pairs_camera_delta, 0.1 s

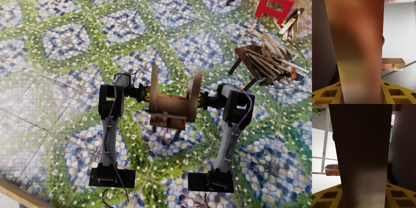R 190 -23 971, -99 -9 13, -11 99 -13, 30. L -10 -47 972, 99 13 2, 13 -99 11, 29. Camera 1336, 2 -40 -92

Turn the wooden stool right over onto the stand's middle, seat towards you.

R: position x=-2 y=+11 z=+19 rotation rx=-11.7 ry=-2.3 rz=+1.1 grip=-5 | L: position x=-2 y=+18 z=+24 rotation rx=-13.0 ry=-1.9 rz=+0.9 grip=-6
